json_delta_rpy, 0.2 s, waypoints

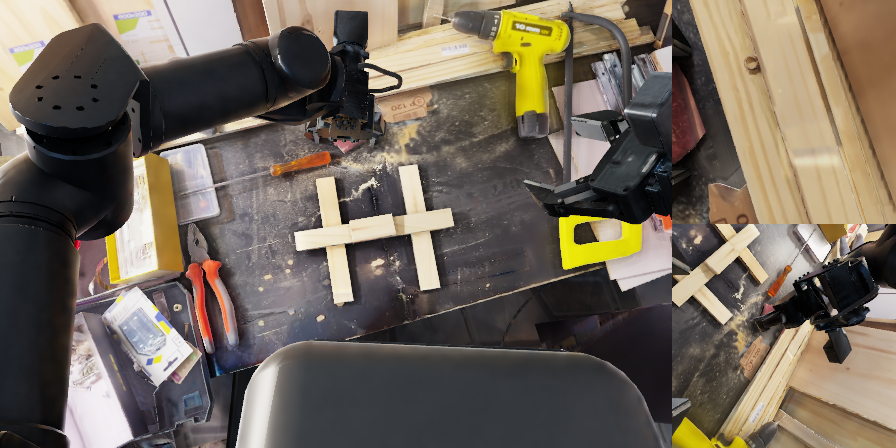R 361 -198 235, 41 57 -71, 82 -58 0, 87. L 459 38 1, 6 0 -100, -1 -100 0, 81. Camera 151 36 836, 19 1 -98, 5 -100 0

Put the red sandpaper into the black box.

{"right": {"position": {"x": -0.6, "y": 0.0, "z": -0.6}, "rotation": {"roll": 0.4, "pitch": 0.0, "yaw": 0.1}, "grip": 0.82}, "left": {"position": {"x": 0.1, "y": 0.0, "z": 0.2}, "rotation": {"roll": -0.1, "pitch": -0.3, "yaw": 0.3}, "grip": 0.65}}
